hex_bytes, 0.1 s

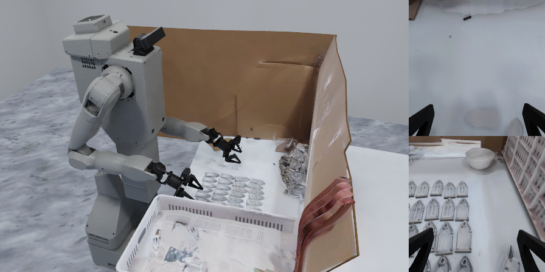R -33 1164 1228, 87 36 -32, -35 2 -93, 89. L 196 1249 1622, 78 62 -6, -15 9 -98, 89. Camera 1306, 0 56 83, 100 0 0

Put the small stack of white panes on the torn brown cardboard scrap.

800800800800800800033800800800800800800029
